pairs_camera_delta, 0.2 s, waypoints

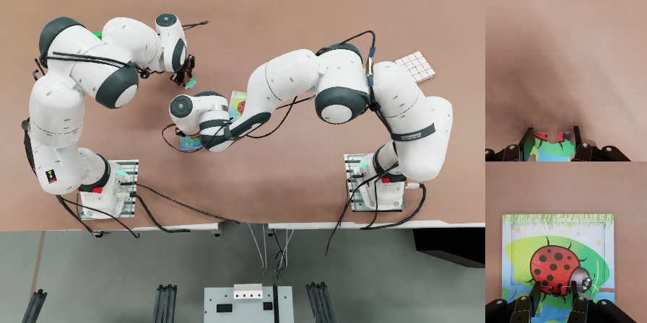R -186 -108 1227, -2 14 99, 99 -10 4, 39. L -246 -357 1320, 0 29 96, 54 -81 25, 49. Camera 1165, -1 -30 -96

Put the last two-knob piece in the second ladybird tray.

R: position x=+1 y=+0 z=+1 rotation rx=-0.1 ry=+0.1 rz=+0.0 grip=-10 | L: grip=-7
